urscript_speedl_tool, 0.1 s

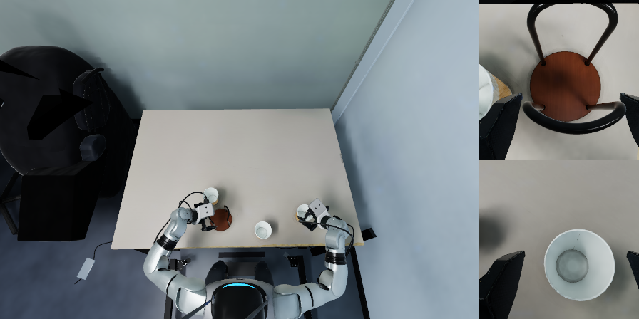R 279 934 229, -41 73 54, 79 -1 62, 82. L -121 957 213, 63 77 14, 23 -1 -97, 82. Camera 1053, -1 89 46, 100 1 0

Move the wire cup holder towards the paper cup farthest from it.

speedl(in_tool([-0.042, 0.009, -0.036, 0.06, -0.22, -0.02]), a=5) # right
rq_move(0) # right
speedl(in_tool([0.000, 0.000, 0.000, 0.00, 0.00, 0.00]), a=5) # left
rq_move(0) # left
